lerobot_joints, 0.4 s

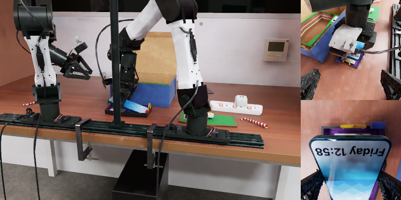R joints 56 105 67 -47 -4 -33, 184 41 45, 0 13 -99, 100 -3 -1, 76. L joints 28 60 37 -83 56 109, 149 170 156, 27 -80 -54, -95 -31 -1, 87. Camera -749 -257 367, 93 19 -31, 20 -98 1
{"right_j1.pos": 55.7, "right_j2.pos": 104.8, "right_j3.pos": 67.3, "right_j4.pos": -46.6, "right_j5.pos": -4.3, "right_j6.pos": -32.6, "right_grip.pos": 86, "left_j1.pos": 27.7, "left_j2.pos": 60.0, "left_j3.pos": 37.1, "left_j4.pos": -82.6, "left_j5.pos": 56.2, "left_j6.pos": 108.8, "left_grip.pos": 99}

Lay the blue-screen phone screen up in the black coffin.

{"right_j1.pos": 55.3, "right_j2.pos": 103.7, "right_j3.pos": 66.8, "right_j4.pos": -46.9, "right_j5.pos": -4.0, "right_j6.pos": -33.2, "right_grip.pos": 39, "left_j1.pos": 27.7, "left_j2.pos": 60.0, "left_j3.pos": 37.1, "left_j4.pos": -82.6, "left_j5.pos": 56.2, "left_j6.pos": 108.8, "left_grip.pos": 100}
